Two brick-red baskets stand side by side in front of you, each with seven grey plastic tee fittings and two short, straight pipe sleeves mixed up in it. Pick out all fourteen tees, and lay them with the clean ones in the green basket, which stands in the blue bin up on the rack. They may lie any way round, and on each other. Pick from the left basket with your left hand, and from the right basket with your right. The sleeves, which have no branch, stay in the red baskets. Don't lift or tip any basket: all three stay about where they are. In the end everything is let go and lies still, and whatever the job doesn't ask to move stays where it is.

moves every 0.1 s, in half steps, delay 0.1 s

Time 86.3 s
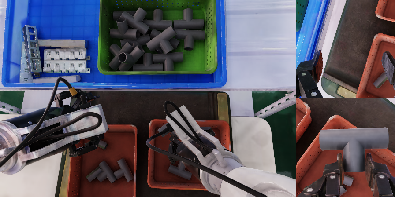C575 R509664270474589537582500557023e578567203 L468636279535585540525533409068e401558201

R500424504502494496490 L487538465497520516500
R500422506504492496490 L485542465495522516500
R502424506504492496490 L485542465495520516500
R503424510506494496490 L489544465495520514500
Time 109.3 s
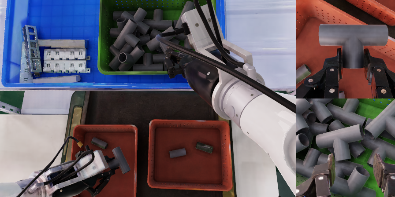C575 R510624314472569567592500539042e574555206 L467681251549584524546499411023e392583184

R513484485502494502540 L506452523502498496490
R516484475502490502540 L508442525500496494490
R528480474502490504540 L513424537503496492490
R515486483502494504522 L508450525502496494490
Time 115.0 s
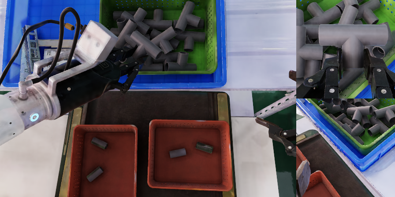C575 R545603279431548554562500579093e615563172 L491623312555557561574500433023e410571204

L517504539502480502490
L520508534502482502490
L520514526502484500490
L521524518502488500490
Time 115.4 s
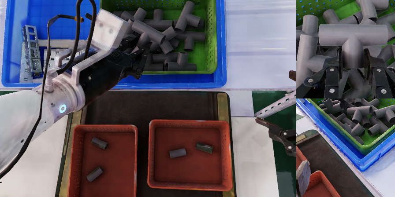C575 R545603279431548554562500579093e615563172 L493624320544557569584500446023e416571207

L519534513502490502490
L516534507
L514528503
L504518502500500502521
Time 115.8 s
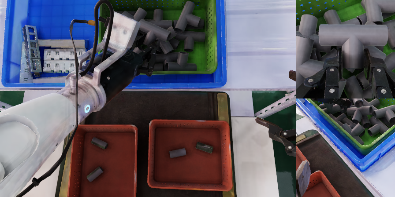C575 R545603279431548554562500579093e615563172 L496628323540556572587501451023e420574208

L500510500500500502521
L502504500500502500517
L500504498500502500505
L498504500
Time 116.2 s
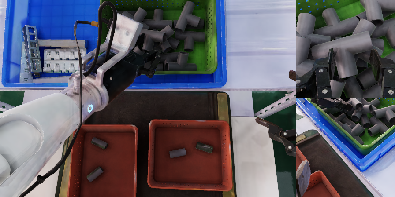C575 R545603279431548554562500579093e615563172 L496630323540556572587501450042e421575208

L498504500
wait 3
L491486487
L484470475
L465454465500504502500
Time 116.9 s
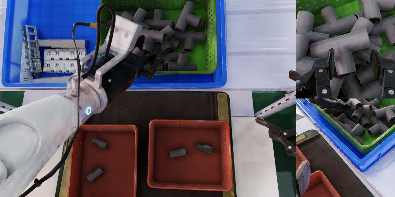C575 R545603279431548554562500579093e615563172 L496629321541557572587501450042e418574207

L451444458500508500500
L441448459500510498500
L437460463500510498500
L435466463500510496500
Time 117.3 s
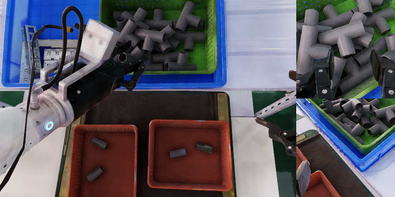C575 R545603279431548554562500579093e615563172 L488619312546557568583500444042e407570203

L457478479500506498500
L455482479500506498540
L455478462502512496540
L435474461502510496540
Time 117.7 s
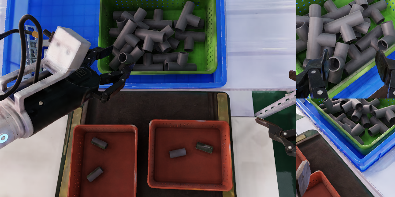C575 R545603279431548554562500579093e615563172 L481614305553555565578500437063e398568197

L452490476500506498521
L458488475500506496510
L453482460502512496500
L437480457502512496500
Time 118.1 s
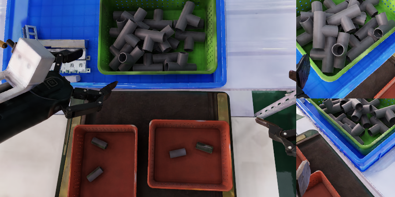C575 R545603279431548554562500579093e615563172 L472610298559553561572500431094e391568190

L456488475500506496500
L460488473500506496500
L461486465502510496500
L452484468502508496500
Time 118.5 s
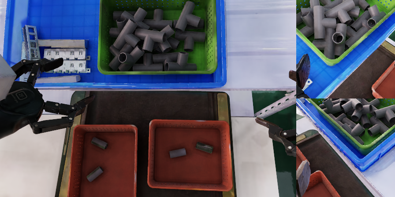C575 R545603279431548554562500579093e615563172 L463607291565550558567500425094e387567185

L462488473500506496500
L470490478500506496500
L477490482502506498500
L481488487
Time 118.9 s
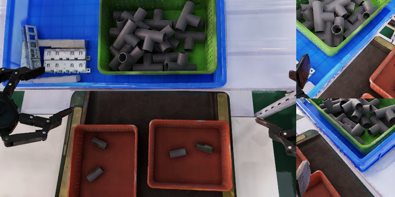C575 R545603279431548554562500579093e615563172 L457605286568548555563500422094e385567183

L487488489502502498500
L487490491
L487494489500504498500
L487496489
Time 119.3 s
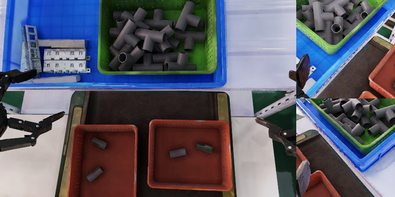C575 R545603279431548554562500579093e615563172 L453604284570547554561500421094e384566181

L491490491502502498500
L496490494
L496498498
hold
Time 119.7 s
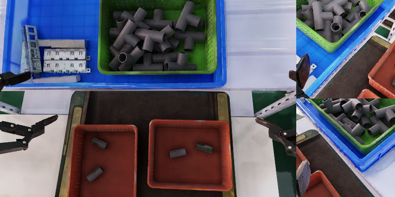C575 R545603279431548554562500579093e615563172 L451603282571546553560500420094e383566181

hold
hold
hold
hold
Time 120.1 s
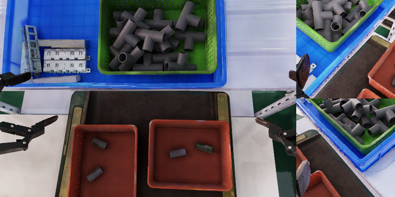C575 R545603279431548554562500579093e615563172 L451603282571546553560500420094e383566181

hold
hold
hold
hold
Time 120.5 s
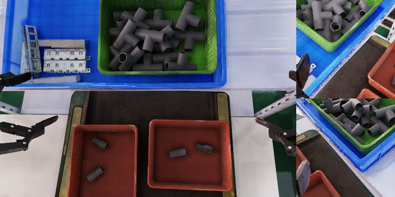C575 R544603279431548554562500579093e615563172 L451603282571546553560500420094e383566181

hold
hold
hold
hold
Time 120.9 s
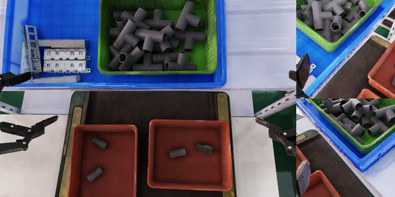C575 R544603279431548554562500579093e615563172 L451603282571546553560500420094e383566181

done
